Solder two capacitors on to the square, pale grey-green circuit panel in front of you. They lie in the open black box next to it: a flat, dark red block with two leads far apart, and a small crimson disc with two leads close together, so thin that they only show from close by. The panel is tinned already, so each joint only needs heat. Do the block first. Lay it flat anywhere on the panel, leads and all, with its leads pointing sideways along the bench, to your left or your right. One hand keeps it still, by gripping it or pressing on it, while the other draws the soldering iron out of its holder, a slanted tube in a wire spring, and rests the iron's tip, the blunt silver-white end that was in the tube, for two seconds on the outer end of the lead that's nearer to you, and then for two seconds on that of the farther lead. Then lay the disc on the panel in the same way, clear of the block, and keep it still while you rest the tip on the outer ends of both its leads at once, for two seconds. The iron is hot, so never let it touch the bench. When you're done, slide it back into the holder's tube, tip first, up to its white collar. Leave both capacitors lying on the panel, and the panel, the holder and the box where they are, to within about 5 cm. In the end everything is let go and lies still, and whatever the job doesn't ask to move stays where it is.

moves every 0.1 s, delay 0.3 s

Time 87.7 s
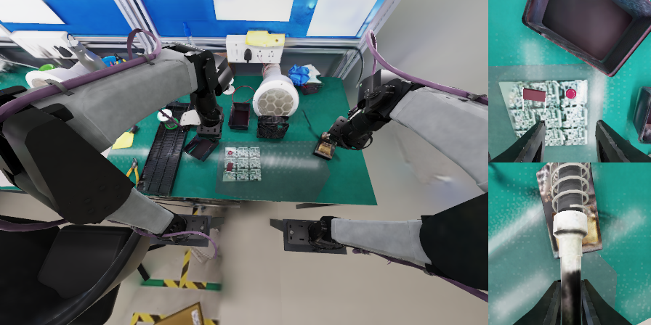C570 R576613315511598513578500438014 L470608316497600499506501600037

hold
R499500498
R498500498
R498500498
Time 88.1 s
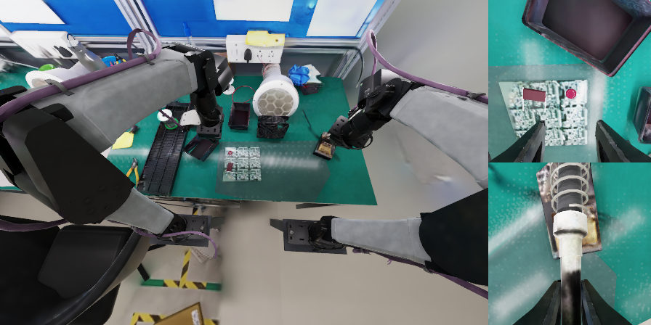C570 R577614315511599513578499438014 L470608316497600499506501600037

R498500498
R498500498
R498500498
R499500498
R499500498
R498500498
R499500498
R499500498
R499500498499500500532
R499500498499500500532
R498501498499500500525
R498504494
R498505494
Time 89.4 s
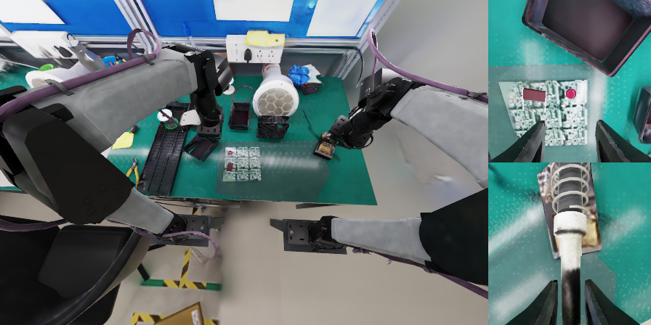C570 R577613316511598514578500438032 L470608316497600499506501600037

R499505494
R497493492
R496482490
R495468490
R495456493
R494450493
R493450490
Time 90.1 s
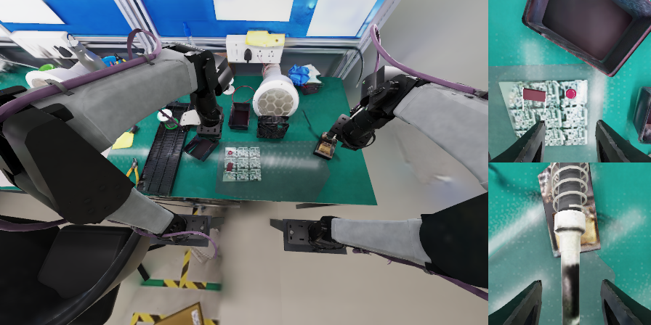C570 R577611315511598513578499438045 L470608316497600499506501600037

R494468488496500501500
R495484488495500501500
R495498489495501501500
R496500493496501501500
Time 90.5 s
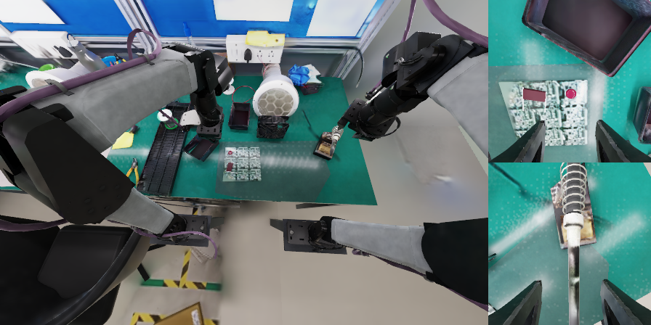C570 R576595316512598517578501438045 L470608316497600499506501600037

R497499497
R498499499
R498499500
hold
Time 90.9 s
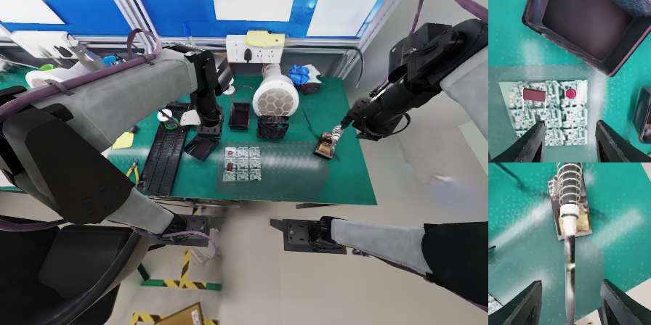C570 R576593313511598514578500437045 L470608316497600499506501600037

hold
hold
hold
hold
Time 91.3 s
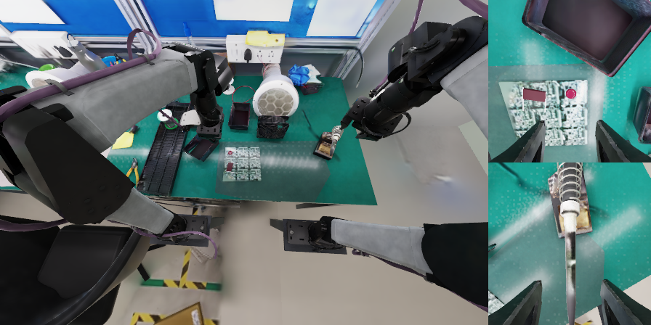C570 R575592313511599513578500437045 L470608316497600499506501600037

hold
hold
hold
hold
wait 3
